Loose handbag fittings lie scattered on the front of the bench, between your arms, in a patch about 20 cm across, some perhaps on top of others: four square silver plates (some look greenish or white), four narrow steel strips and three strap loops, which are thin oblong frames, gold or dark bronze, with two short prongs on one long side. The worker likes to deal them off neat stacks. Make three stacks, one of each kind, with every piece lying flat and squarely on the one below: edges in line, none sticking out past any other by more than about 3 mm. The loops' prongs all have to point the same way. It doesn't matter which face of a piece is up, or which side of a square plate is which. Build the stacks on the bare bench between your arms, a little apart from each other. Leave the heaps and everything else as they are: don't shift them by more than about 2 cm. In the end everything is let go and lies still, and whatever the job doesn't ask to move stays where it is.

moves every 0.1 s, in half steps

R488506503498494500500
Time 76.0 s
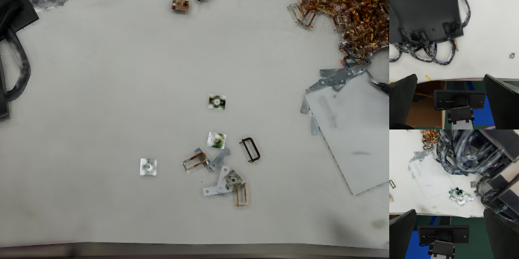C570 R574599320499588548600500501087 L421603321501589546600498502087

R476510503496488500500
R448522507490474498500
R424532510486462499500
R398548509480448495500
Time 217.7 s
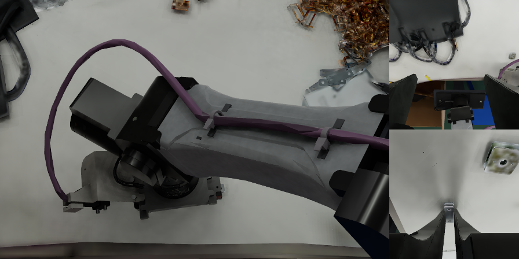C570 R499676294502600500485500599011 L421603321501589546600498503087

hold
hold
hold
R500498500
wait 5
R500498500500500500519
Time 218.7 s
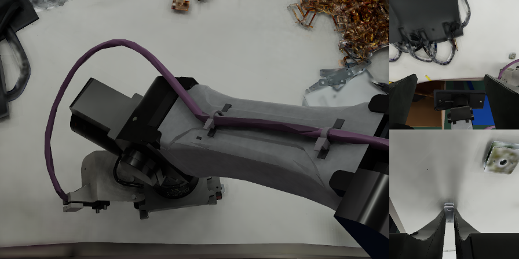C570 R499676294502600500485500599014 L421603321501589546600498503087

R500498500500498500519
R500498500500498500512
hold
R496496498
R494494498502498502500
R494492498
R496488498
R496484498
R494480498
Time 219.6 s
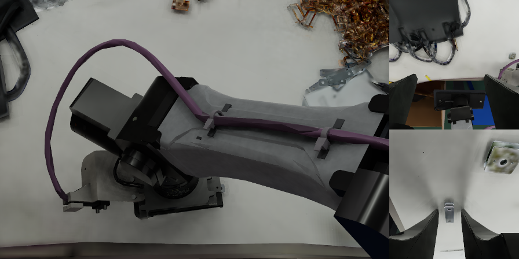C570 R499676294502600500485501599029 L421603321501589546600498503087

R492476500
R488472503
R482462505504498508500
R476454509506498510500
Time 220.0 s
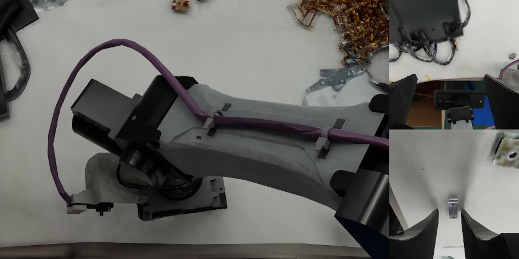C570 R500676293505600498485502599029 L421603321501589546600498503087

R471432517509498516500
R465412526511498519500
R475392529513500521500
R487384531511504519500
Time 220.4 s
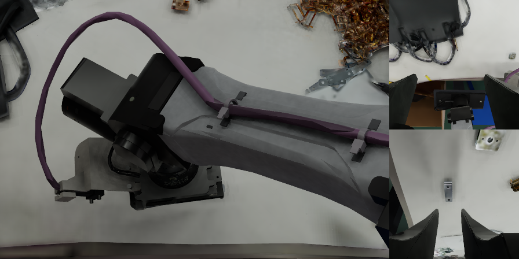C570 R499665295502600500486500599029 L421603321501589546600498503087

R516378531509508516540
R530378537509512514540
R560382541509516512540
R578386546509518512520
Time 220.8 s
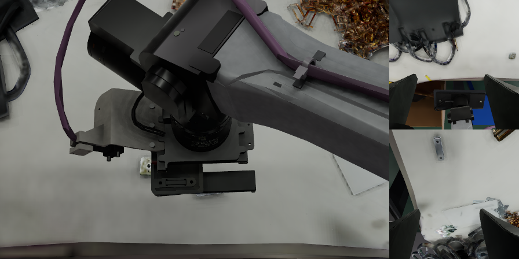C570 R506651299501600500495500600077 L421603321501589546600498503087

R607396551508520510511
R621404556508520508500
R633416556508518506500
R637428555508514506500
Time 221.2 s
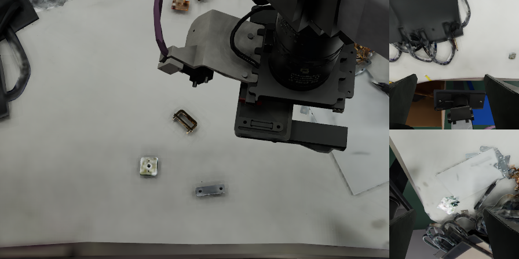C570 R532637308502600499516501599087 L421603321501589546600498503087

R630442548508510504500
R620450542506506504500
R588460530506500502500
R563466521504496502500
